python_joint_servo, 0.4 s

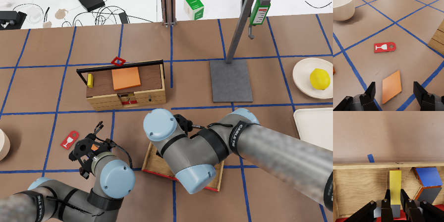R joints 124 -72 118 -127 -96 50, 328 -26 38, -8 -17 -98, -27 -95 18, 22. L joints -110 -103 -148 -3 128 -66, 362 276 59, 40 50 -77, 78 -63 0, 72. Camera 177 -12 798, 42 4 -91, -2 -100 -5
right.servo_j([2.157, -1.253, 2.052, -2.215, -1.683, 0.868])
right.gripper.move(0.022)
left.servo_j([-1.917, -1.796, -2.588, -0.054, 2.230, -1.147])
left.gripper.move(0.072)

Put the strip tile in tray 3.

right.servo_j([2.161, -1.232, 2.059, -2.238, -1.690, 0.868])
right.gripper.move(0.000)
